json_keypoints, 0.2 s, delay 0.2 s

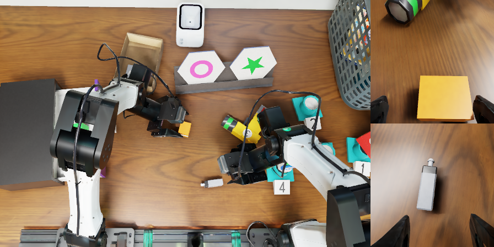R 178 -101 60, -17 62 -77, 96 27 0, 49. L 328 31 22, -19 -80 -57, -97 24 -2, 71. Camera 26 34 900, 33 -2 -94, 0 -100 2
{"right": {"points": [198.4, -175.0, 151.6, 144.3, -110.1, 59.7, 210.9, -91.4, 59.7]}, "left": {"points": [351.0, 126.8, 90.7, 284.2, 41.9, 21.4, 372.6, 19.7, 23.4]}}

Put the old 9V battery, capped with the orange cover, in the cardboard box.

{"right": {"points": [198.4, -175.0, 151.7, 143.9, -110.2, 59.7, 211.3, -91.3, 59.7]}, "left": {"points": [343.4, 122.7, 83.3, 273.6, 38.3, 16.1, 362.8, 15.5, 15.2]}}
